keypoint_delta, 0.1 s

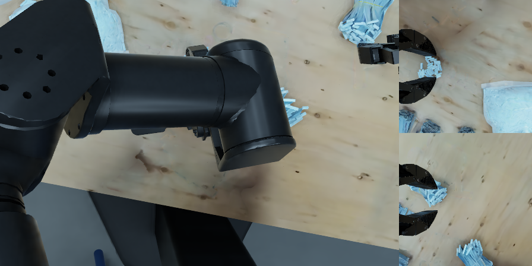R 430 739 -26, 0 100 0, -97 0 -23, 43. L 144 832 -68, -2 99 17, -13 -17 98, 44. Camera 850, 17 96 -21, 98 -18 0

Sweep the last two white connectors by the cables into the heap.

R500500500495500499504500501 L501486494501502495500500504
